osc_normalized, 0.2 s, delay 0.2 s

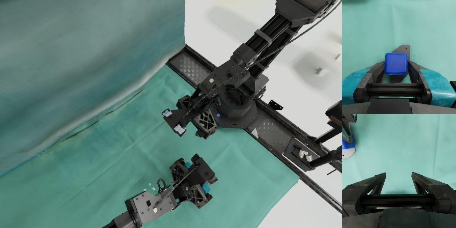R 28 -249 80, 2 16 -99, 99 -11 0, 56. L -103 -169 16, -6 -69 -72, -99 10 -1, 41. Camera -119 -17 689, 34 -31 -89, -68 -74 0

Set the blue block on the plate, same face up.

[0.000, 0.000, 0.000, 0.000, 0.000, 0.000, -1.00, 0.002, -0.002, 0.007, -0.006, 0.009, -0.002, -0.99]
